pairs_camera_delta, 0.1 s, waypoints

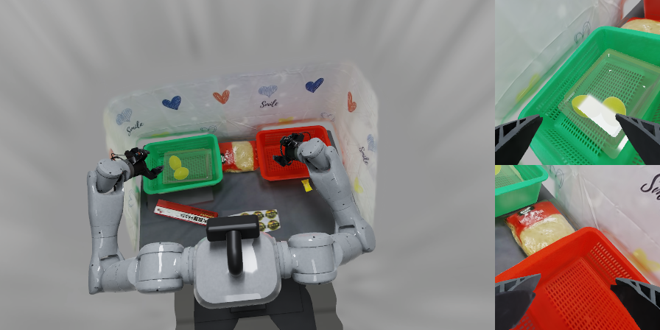R 142 -67 1157, -41 -15 90, 57 -81 13, 79. L -387 -21 1146, 34 -23 91, 72 68 -10, 79. Camera 1195, -2 -46 -89

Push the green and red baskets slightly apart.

R: position x=-86 y=+3 z=+35 rotation rx=-12.8 ry=+12.7 rz=-33.5 | L: position x=-26 y=+16 z=+39 rotation rx=-17.3 ry=-9.8 rz=+28.3
